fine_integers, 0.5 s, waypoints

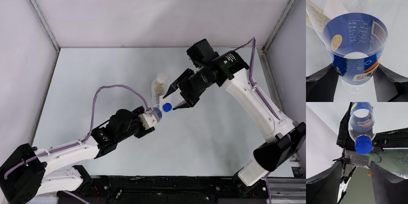R 233 -32 294, 13 51 -85, -59 -65 -48, 48. L 248 58 128, 62 -67 -41, -78 -48 -40, 49. Camera -175 16 959, 52 2 -86, 1 -100 -2
23324,-3239,29354,-24395,8555,695,4841,24809,5767,12783,19966,-14851,15735,4936

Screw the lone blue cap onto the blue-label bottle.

22697,-8279,34261,-24321,9109,156,4842,30321,8322,12578,18399,-12854,15881,934
